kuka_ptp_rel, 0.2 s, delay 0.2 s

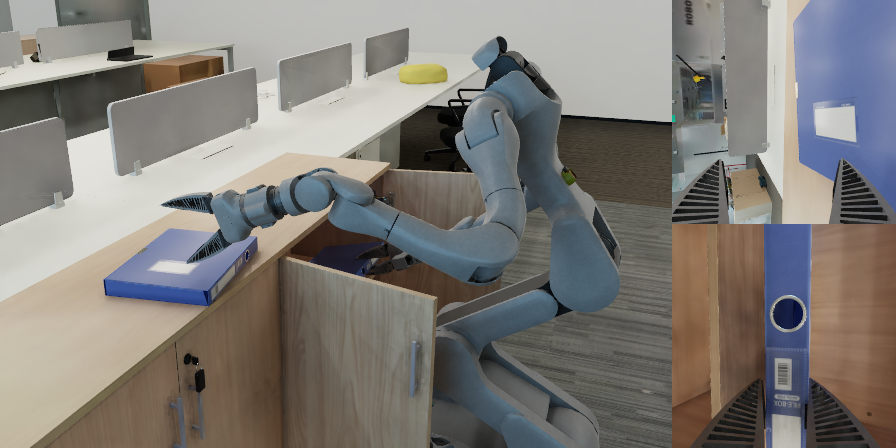R joints -77 -29 -4 -80 -62 2 -15, 472 -389 113, 92 0 -39, 39 1 92, 46. L joints 82 45 -48 -120 30 -3 -45, 550 537 547, 93 5 -37, -37 -2 -93, 118. Camera -249 1665 1056, 35 -87 -34, -93 -37 0

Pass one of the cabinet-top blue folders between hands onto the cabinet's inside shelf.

R: PTP_REL {A1 8.45, A2 1.42, A3 -2.76, A4 11.58, A5 -1.08, A6 2.53, A7 -3.19}
R: GRIP(0.0)
L: PTP_REL {A1 0.12, A2 -0.15, A3 -0.08, A4 -0.30, A5 0.01, A6 0.07, A7 -0.06}
L: GRIP(119.7)
